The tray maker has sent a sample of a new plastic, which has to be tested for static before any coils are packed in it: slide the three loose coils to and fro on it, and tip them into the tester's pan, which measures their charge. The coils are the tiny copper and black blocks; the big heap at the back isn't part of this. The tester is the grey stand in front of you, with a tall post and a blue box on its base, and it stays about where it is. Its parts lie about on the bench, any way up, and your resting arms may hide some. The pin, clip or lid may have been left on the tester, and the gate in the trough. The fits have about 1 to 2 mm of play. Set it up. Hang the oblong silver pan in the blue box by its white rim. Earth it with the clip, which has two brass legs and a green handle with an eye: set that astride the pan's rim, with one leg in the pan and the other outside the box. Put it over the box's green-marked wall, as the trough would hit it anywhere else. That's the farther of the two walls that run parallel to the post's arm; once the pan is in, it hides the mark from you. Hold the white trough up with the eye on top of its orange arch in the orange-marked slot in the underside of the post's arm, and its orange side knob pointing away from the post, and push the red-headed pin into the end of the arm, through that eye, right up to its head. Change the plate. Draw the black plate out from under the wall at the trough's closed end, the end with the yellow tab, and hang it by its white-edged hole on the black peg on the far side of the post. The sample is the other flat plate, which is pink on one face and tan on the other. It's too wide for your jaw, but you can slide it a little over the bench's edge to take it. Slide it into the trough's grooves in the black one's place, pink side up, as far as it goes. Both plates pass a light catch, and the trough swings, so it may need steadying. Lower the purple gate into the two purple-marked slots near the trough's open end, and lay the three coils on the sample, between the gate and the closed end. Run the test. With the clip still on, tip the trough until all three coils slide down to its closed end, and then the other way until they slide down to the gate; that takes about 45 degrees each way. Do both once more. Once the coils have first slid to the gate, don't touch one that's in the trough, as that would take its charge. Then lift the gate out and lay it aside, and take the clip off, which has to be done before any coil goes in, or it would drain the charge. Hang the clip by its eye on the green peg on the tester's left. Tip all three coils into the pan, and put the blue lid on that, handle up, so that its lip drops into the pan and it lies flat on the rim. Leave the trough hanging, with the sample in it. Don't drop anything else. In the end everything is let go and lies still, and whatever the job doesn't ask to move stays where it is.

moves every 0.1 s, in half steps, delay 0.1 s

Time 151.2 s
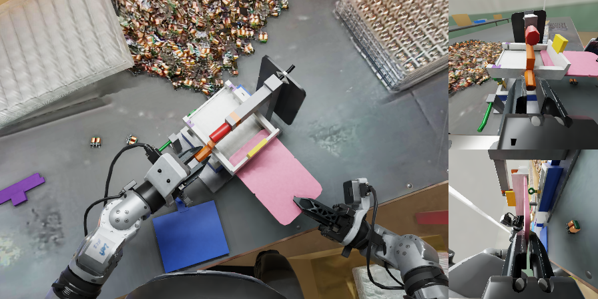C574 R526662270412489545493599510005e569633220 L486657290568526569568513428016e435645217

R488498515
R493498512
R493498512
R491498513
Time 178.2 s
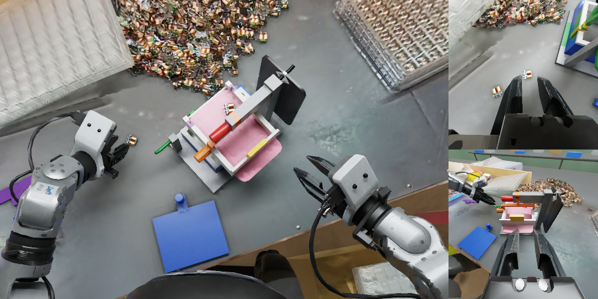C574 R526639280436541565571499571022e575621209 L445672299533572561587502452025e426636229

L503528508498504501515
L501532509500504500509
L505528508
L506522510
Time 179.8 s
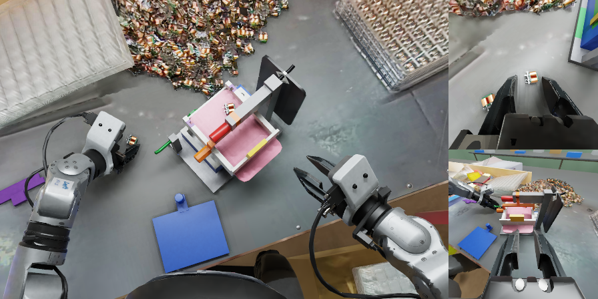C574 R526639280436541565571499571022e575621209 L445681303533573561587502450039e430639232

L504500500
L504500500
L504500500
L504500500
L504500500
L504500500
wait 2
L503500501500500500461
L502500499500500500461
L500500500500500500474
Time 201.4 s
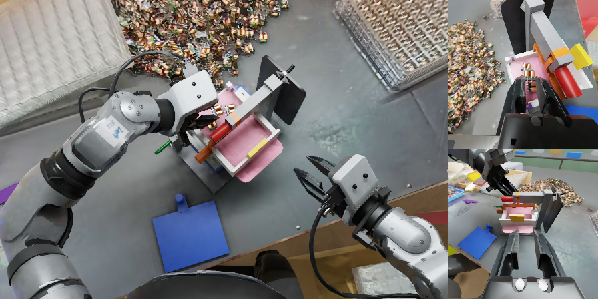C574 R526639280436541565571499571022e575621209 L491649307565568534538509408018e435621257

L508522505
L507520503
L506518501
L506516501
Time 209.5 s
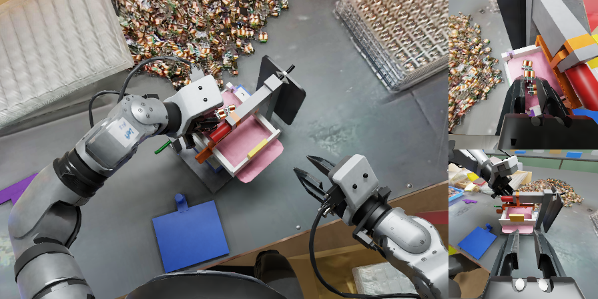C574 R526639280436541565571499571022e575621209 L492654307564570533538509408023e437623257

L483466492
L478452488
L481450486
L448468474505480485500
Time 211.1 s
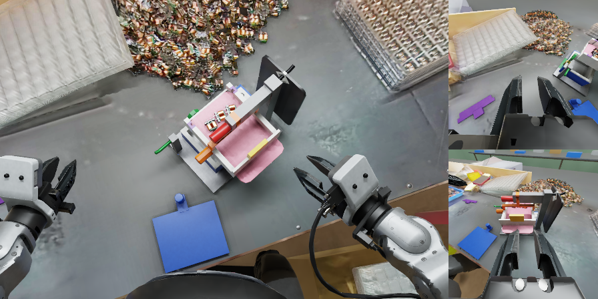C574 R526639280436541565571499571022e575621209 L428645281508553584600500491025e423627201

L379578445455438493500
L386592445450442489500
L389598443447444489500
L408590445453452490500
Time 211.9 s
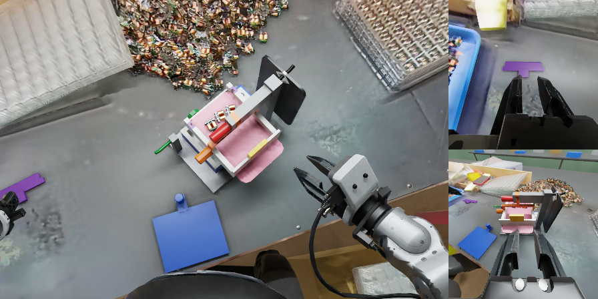C574 R526639280436541565571499571022e575621209 L398665268473582551589500546025e421626206

L487540491492498503500
L491528489492498503500
L494518487492498503500
L493514485494498502500
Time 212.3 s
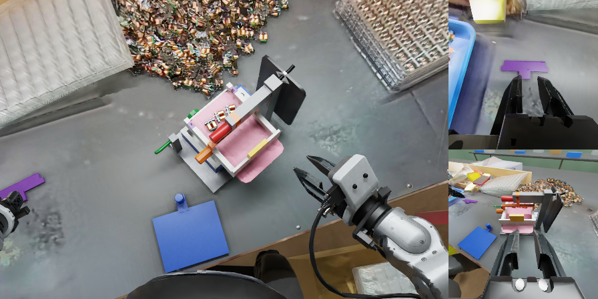C574 R526639280436541565571499571022e575621209 L397670269473582550588500547025e421627208

L493512485
L493510485
L495510484494500502500
L495510484494500502500
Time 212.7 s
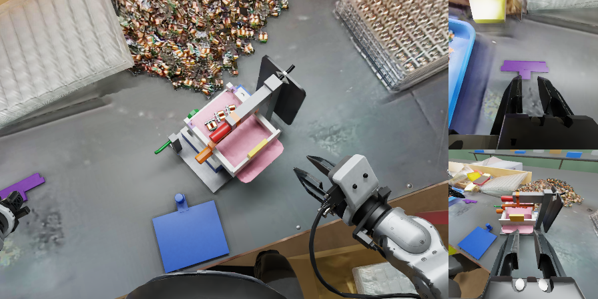C574 R526639280436541565571499571022e575621209 L397670269473582550588500547025e421627208

L495510484495498503500
L493510485495498503500
L493508485495498503500
L493508485493500504500
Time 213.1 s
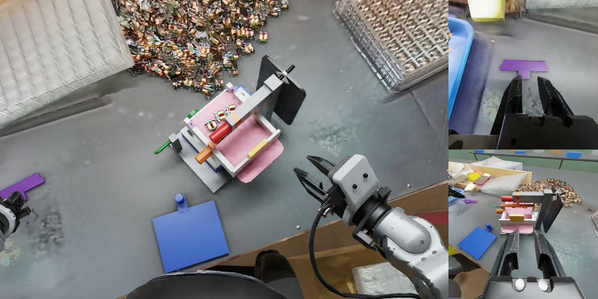C574 R526639280436541565571499571022e575621209 L397670269474582550588499547025e421627208

L493508485493500504500
L493508485493500504500
L494508487494500502500
L494508487494500502500
L493508485492500503500
L496508486493500504500
L496508486495500503500
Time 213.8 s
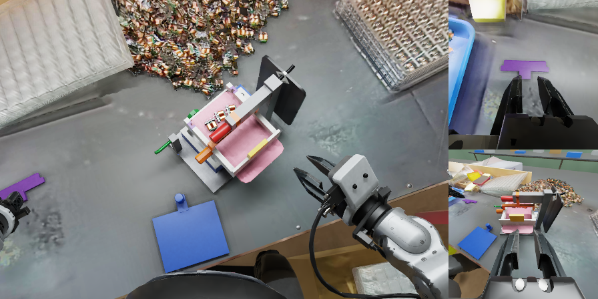C574 R526639280436541565571499571022e575621209 L397670269473583550588500547025e421627208

L496508486
L496510486494498502500
L494508487494498502500
L496508486494498502500
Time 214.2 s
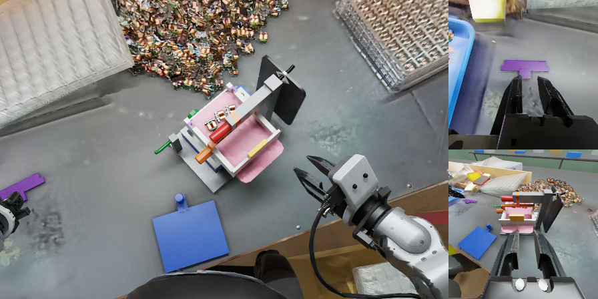C574 R526639280436541565571499571022e575621209 L397670269473582550588500547025e421627208

L495510484494498502500
L496510486
L496510486
L496510486
L492524491494500502519
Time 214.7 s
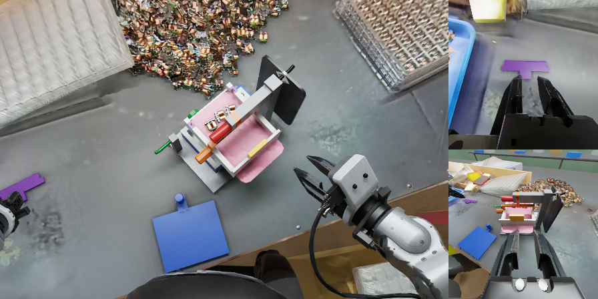C574 R526639280436541565571499571022e575621209 L397670269473582550588501547025e421627208

L491536497494500502519
L488540496494498502512
L487538491494498502500
L491536489492498503500
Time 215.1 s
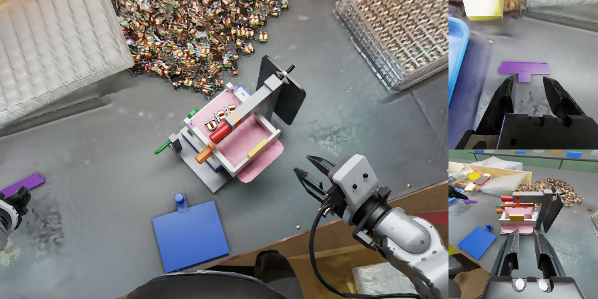C574 R526639280436541565571499571022e575621209 L396674271473582550588500547043e421628210

L491530489493498504500
L492528488493500504500
L492524488495500503500
L491522489494500502500
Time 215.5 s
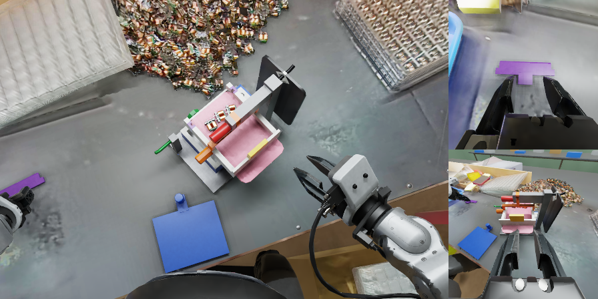C574 R526639280436541565571499571022e575621209 L396677272473582550588501547044e421630211

L491522489494498502500
L492522488494498502500
L492518488495500503500
L494514487495500503500
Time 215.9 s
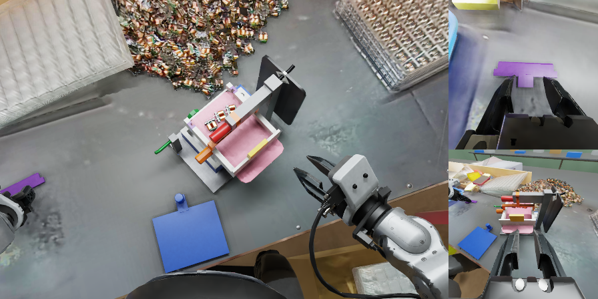C574 R526639280436541565571499571022e575621209 L395679272473583550588500548044e422630212

L493512485495500503500
L494510487495500503500
L496510486494500502500
L495510484494500502500
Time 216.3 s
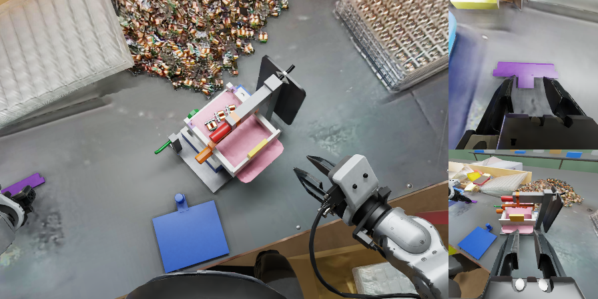C574 R526639280436541565571499571022e575621209 L395679272473582550588500547044e422631212

L495510484494500502500
L495510484494500502500
L495510484492500503500
L495508484493500504500
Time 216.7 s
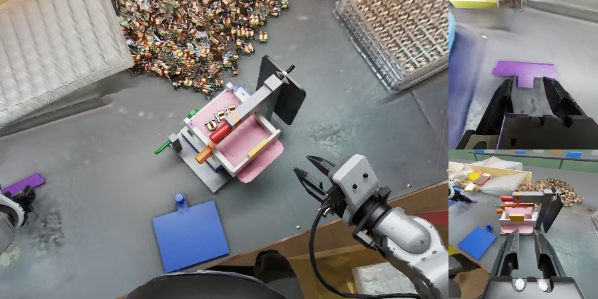C574 R526639280436541565571499571022e575621209 L395680273473582550588500547044e422631212

L495508484493500504500
L495508484495500503500
L496508486494500502500
L496508486495500503500
L496508486495500503500
L496508486495500503500
L496508486494500502500
L495508484494500502500
L495508484494500502500
L495508484495500503500
L493508485495500503500
L493508485495500503500
L494508487495500503500
L493508485493500504500
L495508484493500504500
L496508486495500503500
L494510483493500504500
L491512479491500504500
L489514476490500506500
L489514476489500505500
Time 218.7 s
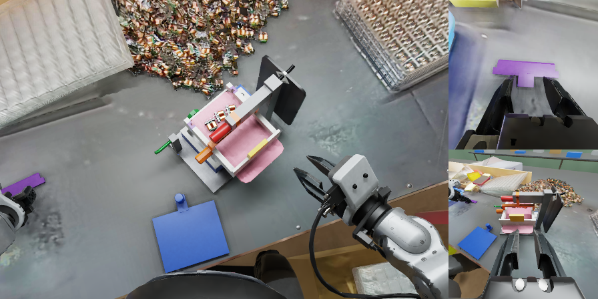C574 R526639280436541565571499571022e575621209 L395680272473583549588500547044e422631212

L491512479492500505500
L493510481493500504500
L492508484493500504500
L495508484495500503500
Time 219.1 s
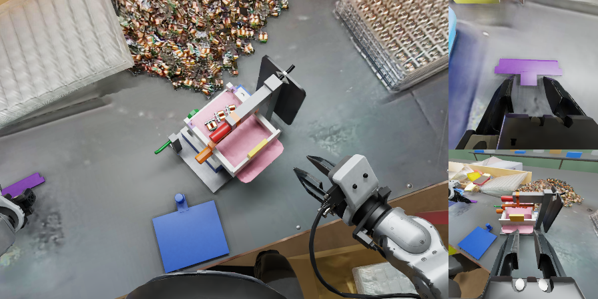C574 R526639280436541565571499571022e575621209 L395681271472583548588502547044e422630212

L494508487495500503500
L494508487495500503500
L495508484495500503500
L495508484494500502500
L495508484494500502500
L496508486494500502500
L494506487495500503500
L494506487495500503500
L493506485495500503500
L493508485495500503500
L493508485495500503500
L493508485495500503500
L495508484492500503500
L495508484492500503500
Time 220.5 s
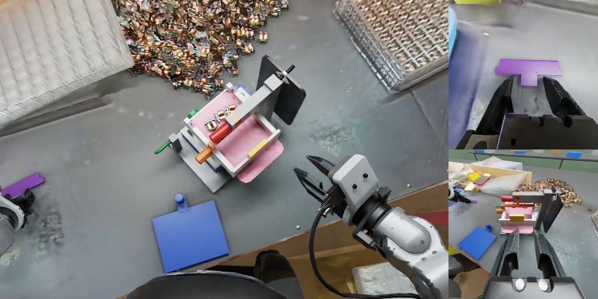C574 R526639280436541565571499571022e575621209 L394681271472583548588502547044e422630212

L496506486495500503500
L497506488
L496506491
L496506491
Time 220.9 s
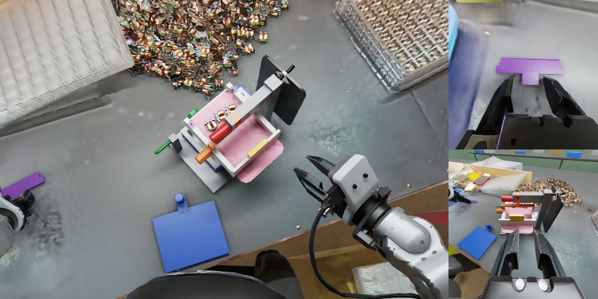C574 R526639280436541565571499571022e575621209 L394681271472583548588503547044e422630211

L496506491
L498506489
L498506489
L498506489496500500460
L498506489496500500460
L498506489496500500469
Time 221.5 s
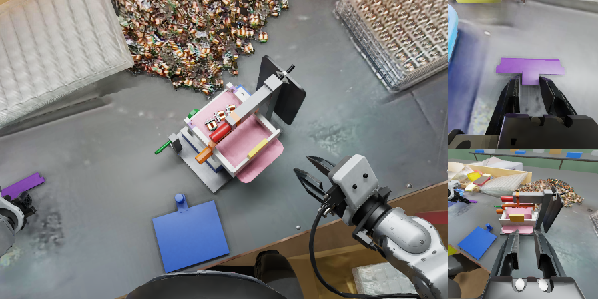C574 R526639280436541565571499571022e575621209 L394681271472583548588503547028e422630211

L496506491496500500475
L496506491494500502475
L496506491497500502475
L499506491
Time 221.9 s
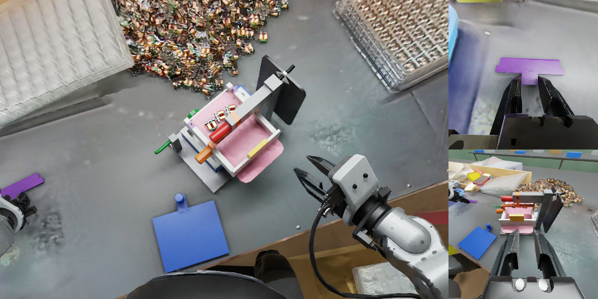C574 R526639280436541565571499571022e575621209 L394681271472583548588503547026e422630211

L499506491
L499506491
L499506491
L499506491
L499506491
L499506491
L499506491
L500506493
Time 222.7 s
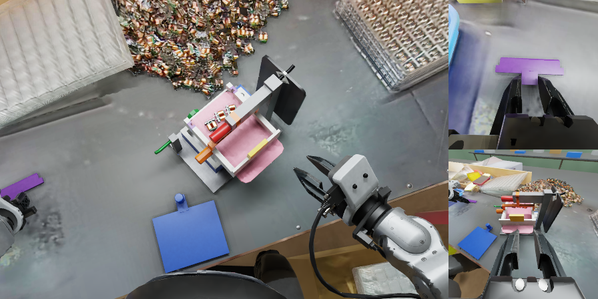C574 R526639280436541565571499571022e575621209 L394681270472583548588503547026e422630211

L500506493
L500504493
L500504493
L500504493
L501504494
L501504494
L501506494
L501504494
L501504494
L501504494
L501504494
L500504496
R492510505516488488500 L500490496
R483518511533478477500 L500474496
R481526515543470467500 L501460497
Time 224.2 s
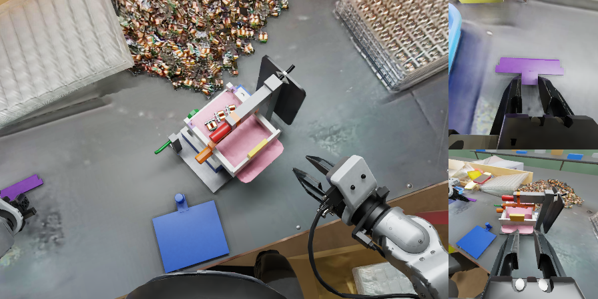C574 R525640280435540565568493573022e575622210 L394680269471584546588505547026e422630211

R480530513547466465500 L501450509
R480532506547464465500 L552446521524516497490
R483532499547464465500 L603448524541530493490
R486532490547464465500 L643446530557542492490
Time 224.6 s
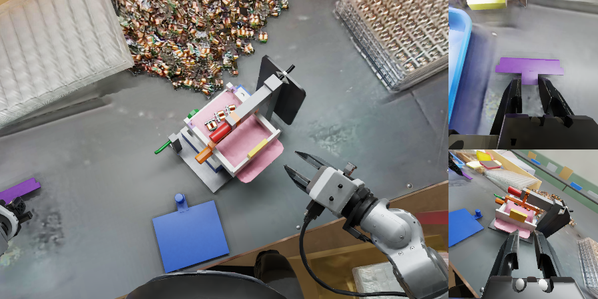C574 R523645283430536562549461578022e574625212 L398676267474584548590503544026e422628207

R490530485547464465500 L647436541562546493490
R493528478547462465500 L645436537562546496490
R494526473547462465500 L650442530558548494490
R497526469547462465500 L655454515547550489490
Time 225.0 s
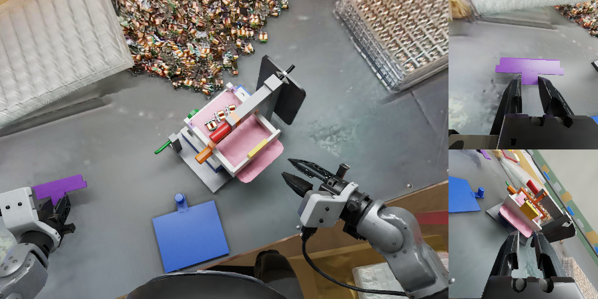C574 R522650281426536556521433571022e573627212 L422670270493566575597487520025e430631194

R500526467548464467500 L658462505536554486490
R504526462546464468500 L663470495527554483490
R508524457546464468500 L665474487523554480490e527512487
R514524448546464468500 L665478482520554480490e526516495
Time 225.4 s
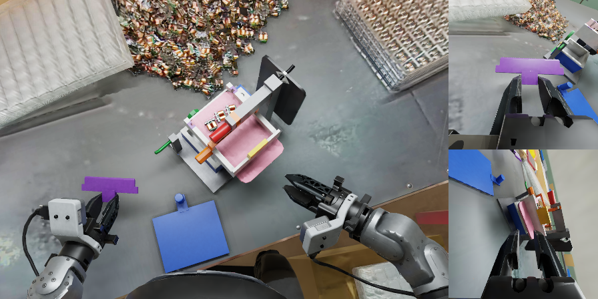C574 R523655276421537550492414551022e573627211 L446666270521550584597478488025e436633188

R520526442548464467500 L665478480520556480490
R523526435548464467500 L666486481514558484490
R528526432547464465500 L669492482509558487490
R524520442540470470500 L670510483496558498490
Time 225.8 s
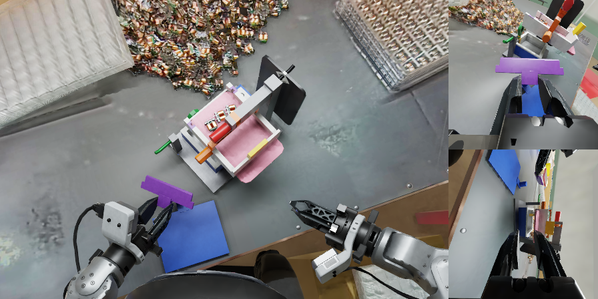C574 R527659266419539544467408521022e572626207 L471665269550540577587473458025e439637191

R517512453533474477500 L667524483488558508490
R495510482520484487500 L645528481485552510490
R479510501509492496500e487524501 L621530474483546511490
R470508512 L585526474485534507490
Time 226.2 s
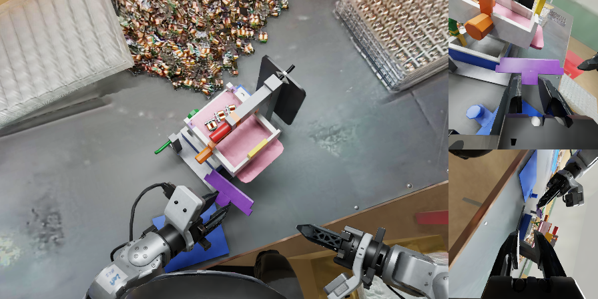C574 R529662260419543540453412501022e571626203 L496668270568546557571475435025e441647207

R474508507 L567516478489526505490
R484508501 L541506483496516500490
R489502498 L529496486498510497490
R493500497 L520492490501506494490
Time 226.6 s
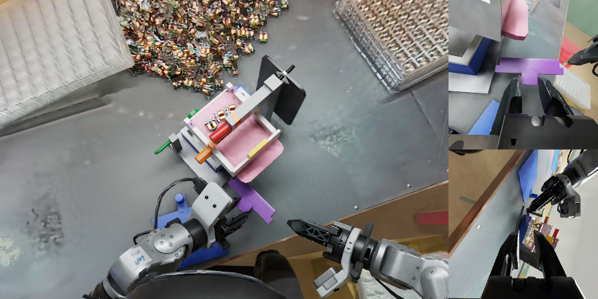C574 R526663261419543539453412500022e569629204 L504672269572552546565474429025e445650215

R494498499 L516490492501504494490
R494496499 L517488494502504496490
R494498499 L516486495504506495490
R494496499 L517484494503506493490
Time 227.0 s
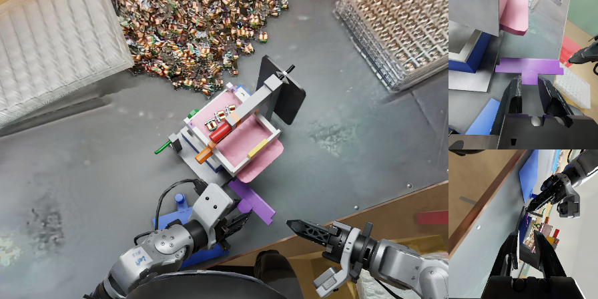C574 R525664261419543539453412500022e569630204 L504672268571554546565474429025e445650214

R494496499 L518482495505506492490
R494496499 L518482495505506492490
R494496499 L518482495505506492490
R494496499 L518484495503506493490
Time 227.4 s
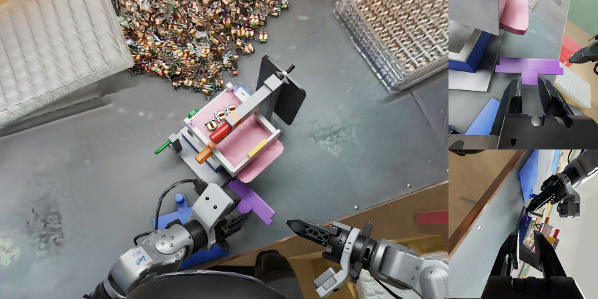C574 R525664261419543539453412500022e569630204 L504672268571554546565474429025e445650215

R494496499 L518484495503506493490
R494496499 L517484494503506493490
R494496499 L517484494503506493490
R494496499 L517484494503506493490
